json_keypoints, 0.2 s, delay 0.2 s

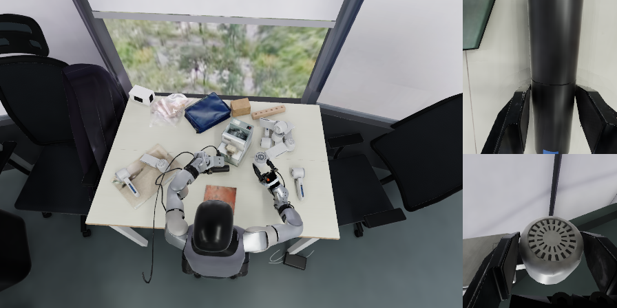R 347 -159 197, 66 61 44, -68 73 0, 55. L 378 68 26, 15 -17 -97, -98 -13 -13, 37. Camera -177 -44 1176, 49 1 -87, 6 -100 2
{"right": {"points": [267.4, -232.1, 144.4, 372.3, -186.3, 196.5, 321.5, -131.5, 196.8]}, "left": {"points": [360.3, 88.0, 142.6, 350.3, 64.0, 22.0, 405.9, 71.1, 29.3]}}

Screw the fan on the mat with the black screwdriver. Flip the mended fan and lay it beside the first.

{"right": {"points": [267.7, -232.4, 144.4, 358.5, -171.5, 196.6, 335.4, -146.6, 196.7]}, "left": {"points": [357.6, 92.5, 145.8, 338.4, 66.7, 24.1, 413.2, 76.5, 33.9]}}
